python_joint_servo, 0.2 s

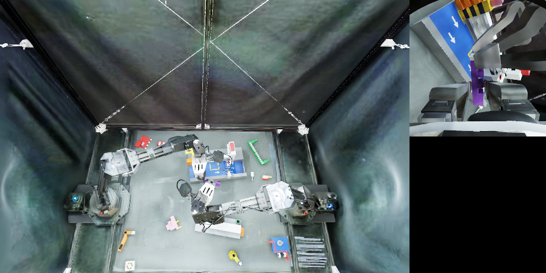R joints 10 33 -17 -45 102 42, 72 -34 143, 76 -27 -59, 50 -34 80, 16. L joints 26 25 -13 -34 83 29, 89 10 155, -53 -19 -83, 85 -3 -53, 25. Camera -204 28 1219, 43 -3 -90, -1 -100 3
right.servo_j([0.171, 0.579, -0.293, -0.787, 1.776, 0.729])
right.gripper.move(0.016)
left.servo_j([0.450, 0.433, -0.228, -0.592, 1.446, 0.498])
left.gripper.move(0.025)

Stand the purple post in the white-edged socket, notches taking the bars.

right.gripper.move(0.000)
left.servo_j([0.449, 0.436, -0.218, -0.593, 1.444, 0.499])
left.gripper.move(0.024)
